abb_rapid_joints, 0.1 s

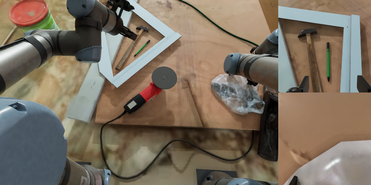R joints -93 -111 -116 -43 90 34, 508 -466 3, -1 1 -100, -61 -79 0, 88. L joints -89 -100 -112 -28 70 30, 618 89 201, 47 -33 -82, -57 -82 0, 74. Camera 71 -3 752, 42 4 -91, 5 -100 -2
T_ROB_R: MoveAbsJ [-93.0,-110.6,-116.4,-43.1,90.3,34.4], vmax, fine, tool0;
T_ROB_R: g_MoveTo 87.6;
T_ROB_L: MoveAbsJ [-89.3,-99.9,-112.5,-28.3,70.4,30.1], vmax, fine, tool0;
T_ROB_L: g_MoveTo 74.2;

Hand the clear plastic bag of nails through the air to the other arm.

T_ROB_R: MoveAbsJ [-91.6,-108.2,-119.9,-42.0,90.2,35.8], vmax, fine, tool0;
T_ROB_R: g_MoveTo 87.4;
T_ROB_L: g_MoveTo 74.6;
